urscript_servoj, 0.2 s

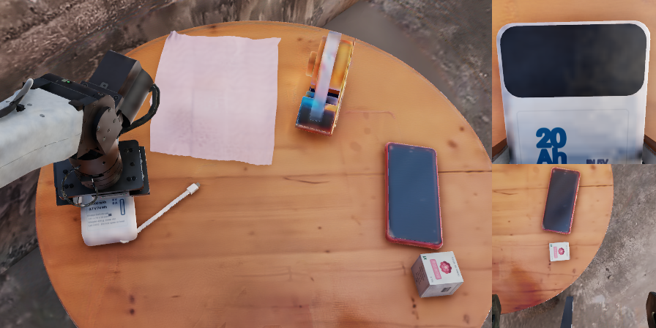R joints -12 77 98 -85 -7 -11, 273 -349 310, 46 3 -89, 1 -100 -2, 98. L joints -26 130 99 -47 -8 -33, 445 125 19, 26 4 -97, 14 -99 0, 69. Camera 8 0 707, 57 -8 -82, -5 -100 7
servoj([-0.2160, 1.3485, 1.7137, -1.4800, -0.1206, -0.1913]) # right
rq_move(0) # right
servoj([-0.4481, 2.2631, 1.7209, -0.8121, -0.1448, -0.5709]) # left
rq_move(77) # left

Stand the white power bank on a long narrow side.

rq_move(7) # right
servoj([-0.4480, 2.2641, 1.7377, -0.8372, -0.1436, -0.5801]) # left
rq_move(185) # left
